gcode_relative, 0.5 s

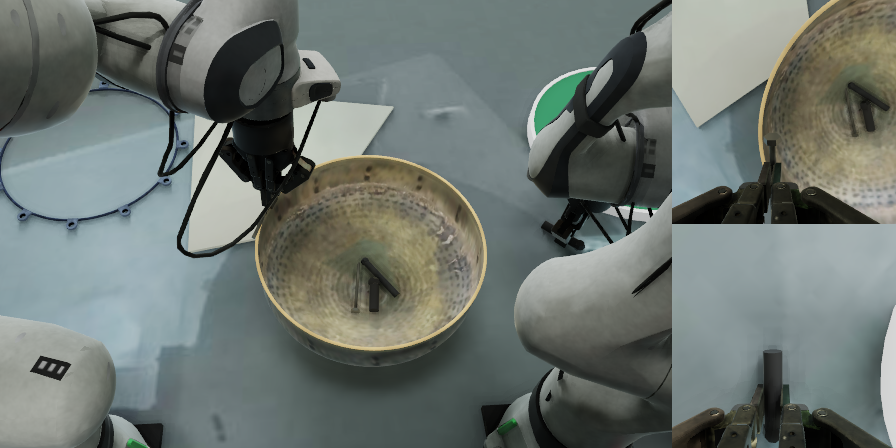R 340 -421 13, 0 0 -100, 71 -70 0, 16. L 301 61 206, -7 3 -100, -39 -92 0, 4. Camera -225 -5 887, 57 -3 -82, -5 -100 0

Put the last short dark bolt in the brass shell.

T1 G91 G1 X-1.4 Y5.0 Z51.4 A0.5 B0.0 C-0.1 S0.4
T2 G91 G1 X4.9 Y-43.7 Z-41.3 A-0.4 B-1.6 C0.1 S0.0
